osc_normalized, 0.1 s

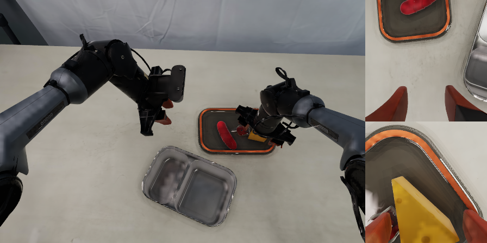R 396 -204 27, 14 -10 -99, -57 -82 0, 71. L 375 56 150, 10 -38 -92, -99 5 -12, 37. Camera 64 2 648, 50 2 -86, 5 -100 0

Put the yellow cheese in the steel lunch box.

[0.000, 0.000, 0.000, 0.000, 0.000, 0.000, -0.33, 0.000, 0.000, 0.000, 0.000, 0.000, 0.000, 0.24]
